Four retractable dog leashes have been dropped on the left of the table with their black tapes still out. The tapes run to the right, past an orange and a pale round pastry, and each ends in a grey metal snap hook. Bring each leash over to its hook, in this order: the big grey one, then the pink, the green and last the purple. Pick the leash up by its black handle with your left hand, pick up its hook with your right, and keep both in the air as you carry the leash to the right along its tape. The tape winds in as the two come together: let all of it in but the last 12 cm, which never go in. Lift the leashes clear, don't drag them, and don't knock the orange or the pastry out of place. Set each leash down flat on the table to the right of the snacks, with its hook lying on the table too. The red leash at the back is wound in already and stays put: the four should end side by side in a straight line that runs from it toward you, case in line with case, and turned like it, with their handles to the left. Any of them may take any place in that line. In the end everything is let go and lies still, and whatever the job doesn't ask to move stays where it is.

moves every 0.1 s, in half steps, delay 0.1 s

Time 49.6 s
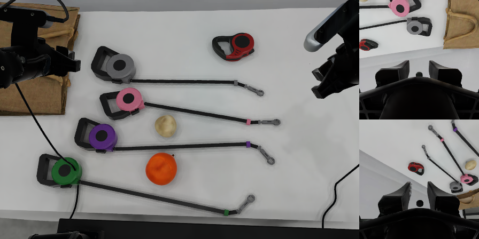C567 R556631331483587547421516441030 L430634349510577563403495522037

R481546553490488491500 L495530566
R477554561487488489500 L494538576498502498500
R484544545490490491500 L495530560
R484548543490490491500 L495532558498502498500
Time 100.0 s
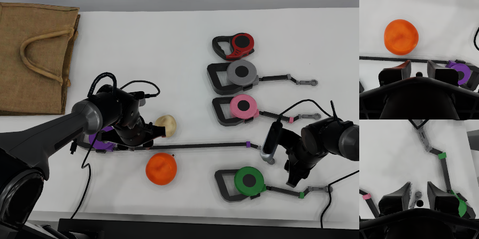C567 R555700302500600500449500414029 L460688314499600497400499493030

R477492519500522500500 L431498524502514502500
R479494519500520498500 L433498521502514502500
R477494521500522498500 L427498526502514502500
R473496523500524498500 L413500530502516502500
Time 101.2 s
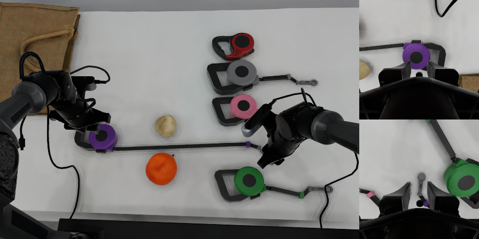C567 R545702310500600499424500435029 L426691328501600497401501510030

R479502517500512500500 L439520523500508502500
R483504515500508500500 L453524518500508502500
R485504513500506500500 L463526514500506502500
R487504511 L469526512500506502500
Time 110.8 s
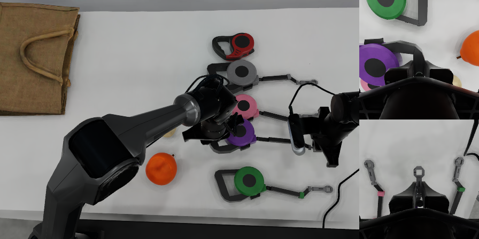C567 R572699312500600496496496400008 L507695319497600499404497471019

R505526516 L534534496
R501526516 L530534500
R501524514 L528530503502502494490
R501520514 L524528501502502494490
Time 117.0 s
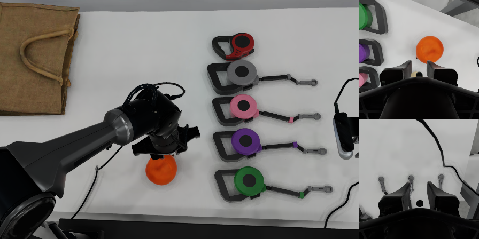C567 R589682306498600502494502400029 L481679306498600498404498473028

R501500484 L494498502
R501500484 L492498502
R501500486 L494498502
R501500490 L496498502
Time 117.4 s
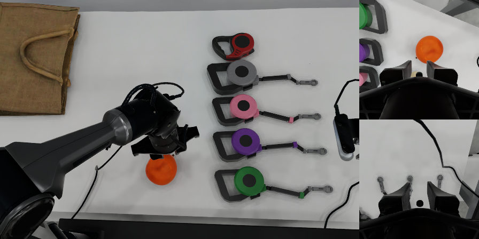C567 R589682305499600501495501400029 L480679307498600498404498472028

R500500494
hold
hold
hold
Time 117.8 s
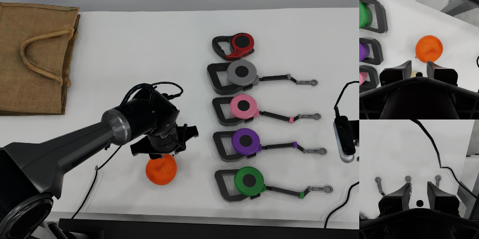C567 R589682304499600500495500400029 L480679307499600499404498472028

hold
hold
hold
hold
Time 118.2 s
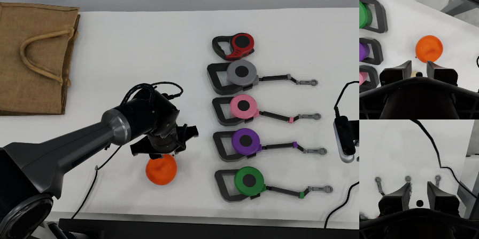C567 R589682304499600500495500400029 L480679307499600499404498472028

hold
hold
hold
hold
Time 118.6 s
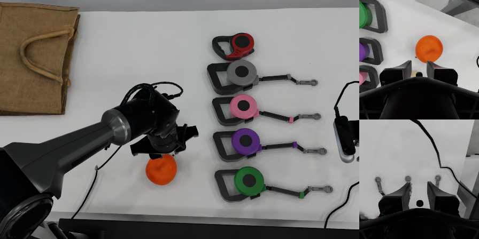C567 R589682304499600500495500400029 L480679307499600499404498472028

hold
hold
hold
hold
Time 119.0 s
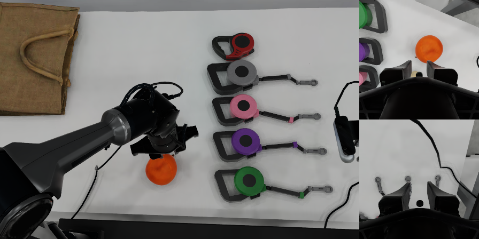C567 R589682304499600500495500400029 L480679307499600499404498472028

done
